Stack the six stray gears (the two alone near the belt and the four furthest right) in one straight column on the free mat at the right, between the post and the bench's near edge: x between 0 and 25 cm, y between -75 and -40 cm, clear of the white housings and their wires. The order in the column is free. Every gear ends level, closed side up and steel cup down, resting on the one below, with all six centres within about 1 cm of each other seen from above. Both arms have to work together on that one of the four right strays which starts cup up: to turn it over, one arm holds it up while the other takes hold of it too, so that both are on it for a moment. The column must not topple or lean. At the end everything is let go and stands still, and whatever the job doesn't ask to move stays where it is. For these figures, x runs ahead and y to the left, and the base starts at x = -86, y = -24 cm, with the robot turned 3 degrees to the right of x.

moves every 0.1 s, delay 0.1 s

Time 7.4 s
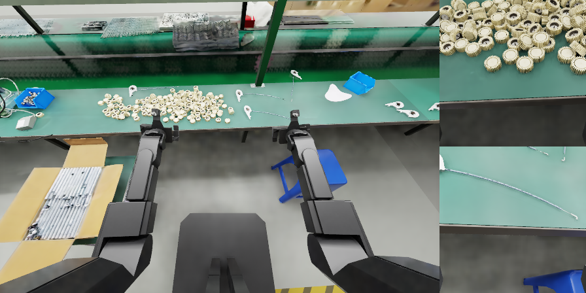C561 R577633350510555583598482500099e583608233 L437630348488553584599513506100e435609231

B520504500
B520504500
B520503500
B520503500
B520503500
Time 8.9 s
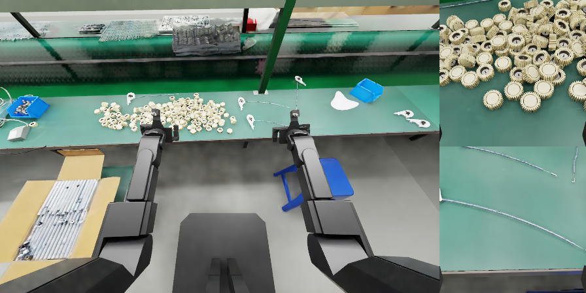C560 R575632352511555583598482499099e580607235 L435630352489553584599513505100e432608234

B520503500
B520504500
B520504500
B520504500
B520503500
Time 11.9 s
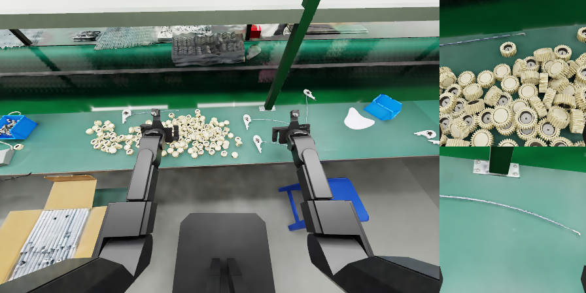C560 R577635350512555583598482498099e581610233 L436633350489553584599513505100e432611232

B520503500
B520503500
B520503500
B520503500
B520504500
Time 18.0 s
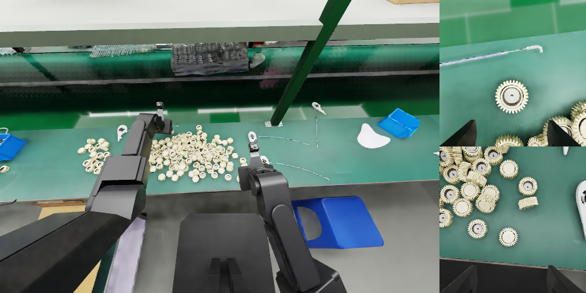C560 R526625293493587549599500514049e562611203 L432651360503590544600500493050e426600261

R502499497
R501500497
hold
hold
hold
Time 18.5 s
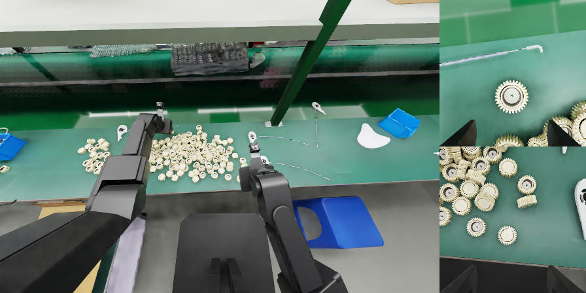C560 R526625293493587549599500514049e564611202 L432651360503590543600500493050e426599261

hold
R500502500499498499500
R500505500499496499500
R500512501499493499500
R500518501498490499500
R502525502496487498500
R504531502495485497500
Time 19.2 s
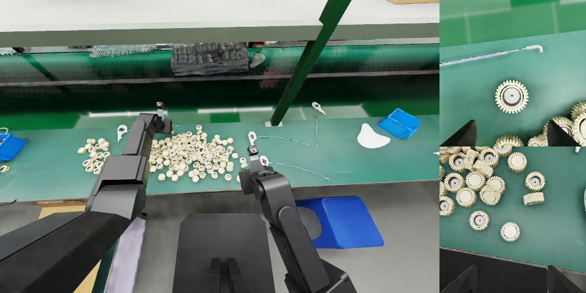C560 R526630290486588545596501528049e570610204 L432651360503590544600500493050e426599261

R505531507497485497500
R505530508497487497500
R504520506498493497500
R501517507498496498500
R497516508499495500500
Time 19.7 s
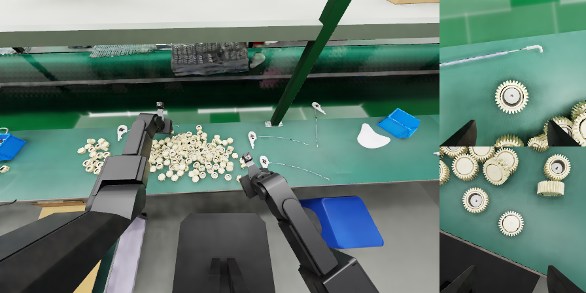C560 R527641291481590538589499546049e581609208 L432651360503590544600500493050e426599261

R499518509499495499500
R502513507499498498500
R500511507
R498509508
R498509508
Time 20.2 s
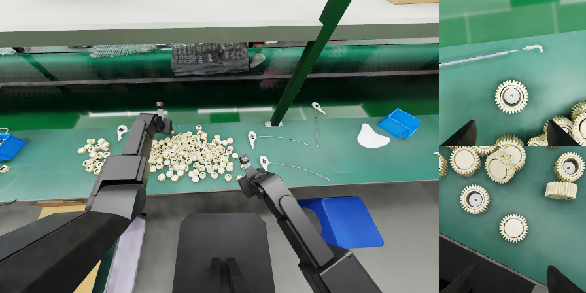C560 R527647292480591537587499549049e582609210 L432651360503590544600500493050e426599261

R497508508
R497507508500499500500
R497507508
R497507509
R498504508
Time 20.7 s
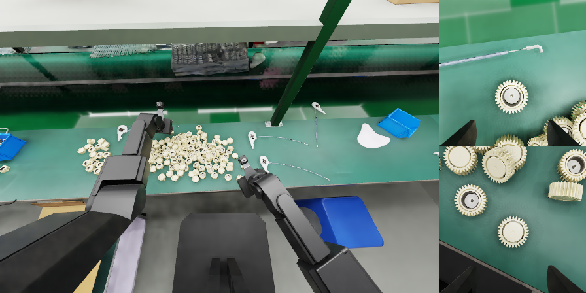C560 R526650293480591536587499550049e582609211 L432651360503590544600500493050e426599261

R498502507
R498500506
R498500506
R498500506
R497500507
R499501505
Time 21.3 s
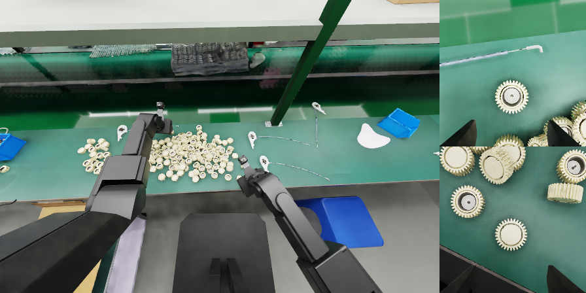C560 R527650294480591537586498550049e582609212 L432651360503590544600500493050e426599261

R499501502
hold
R498499501
R498499501
R498499501
hold
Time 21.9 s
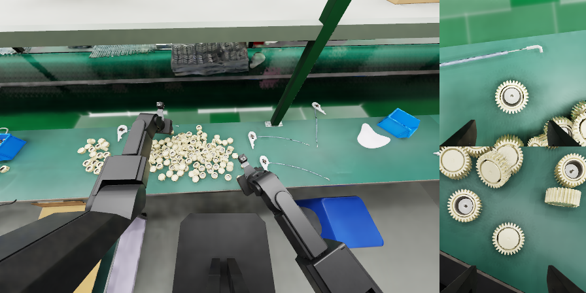C560 R526651295480591536586498550049e581609213 L432651360503590544600500493050e426599261

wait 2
R499502501
R498505502
R496510504
R496513504
R496513503
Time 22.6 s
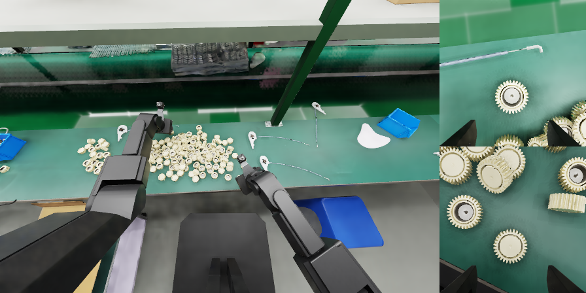C560 R525654296479591537587499550049e580610214 L432651360503590543600500493050e426599261

R499508501
R500507501
R500506503
R500508503
R499507503
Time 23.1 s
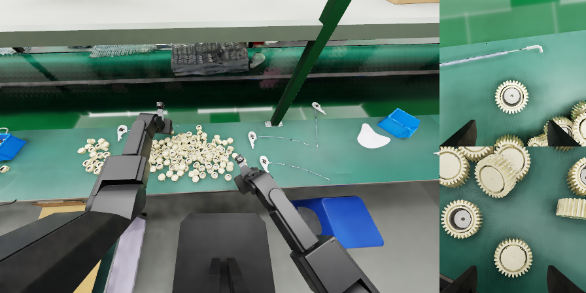C560 R524657297479591536587500550049e579610215 L432651360503590544600500493050e426599261

R500506501
R500505501
R500504502
R501503502
R501501501
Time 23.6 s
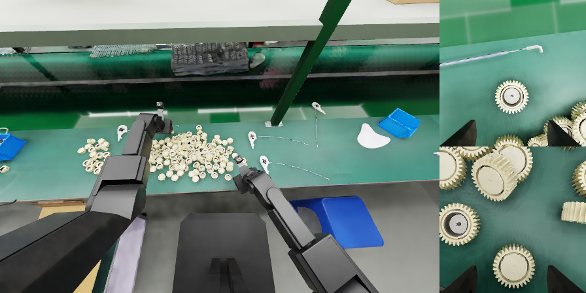C560 R523660298479591536587500550049e579610216 L432651360503590544600500493050e426599261

hold
hold
R501504501
R501507502
R500509502
R499509502
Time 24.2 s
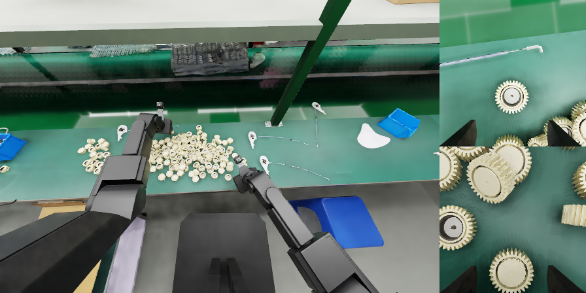C560 R524662299480591536587499550049e578610217 L432651360503590544600500493050e426599261

R499505501500500500473
R500502500500500500473
R501500500500500500486
R501500500500500500494
R501500500500500499494
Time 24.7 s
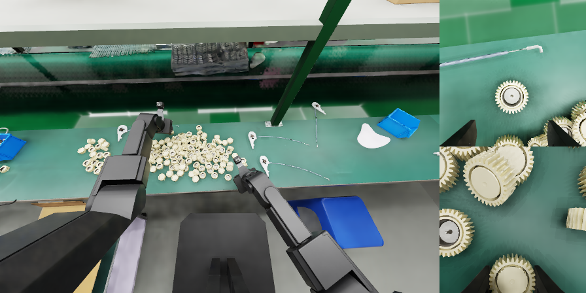C560 R523663299480591536587499550030e578611217 L432651360503590544600500493050e426599261

R501500500500500499494
R501496500500500500504
R501492500
R501481501
R501474500
R506467506
R513467508
R525473515
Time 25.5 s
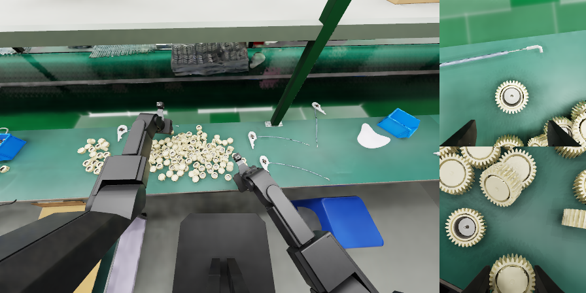C560 R523654298478592533586502551030e579610218 L432651360503590544600500493050e426599261

R537479522503501499500
R535486520503501498500
R533489518
R533492517
R542492521
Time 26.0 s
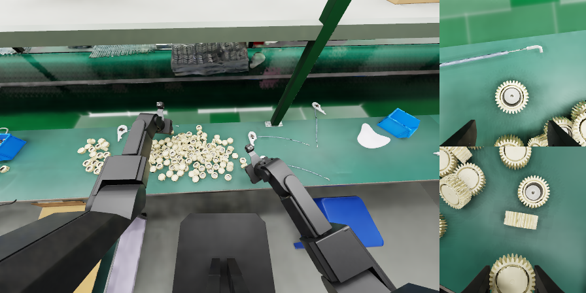C560 R535649306477591535585502552030e587608222 L432651360503590544600500493050e426599261

R531495515501502498500
R529498512
R531499513
R542497519
R534497515501502497500
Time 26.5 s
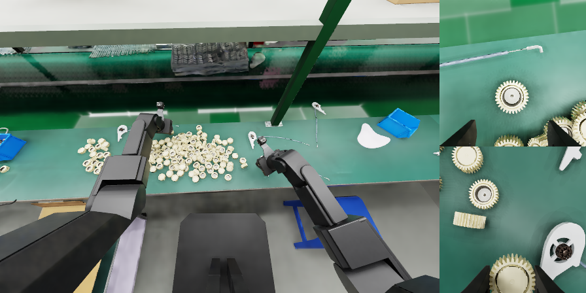C560 R549647314477591536586501552030e595604226 L432651360503590544600500493050e426599261

R530498513
R531498513
R541496519
R535496514500502497500
R531497513
